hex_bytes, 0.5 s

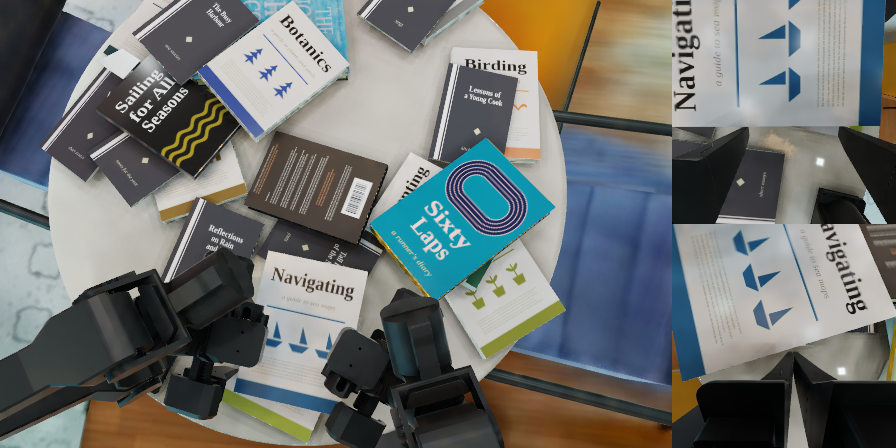R 35 686 -23, -35 90 26, 49 -7 87, 0. L -125 687 -3, 32 94 -7, -21 0 -98, 81. Camera 771, 0 98 21, 100 0 0

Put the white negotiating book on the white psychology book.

6276828BF7C37E0899FFF8389619BE7D37F589E0FE
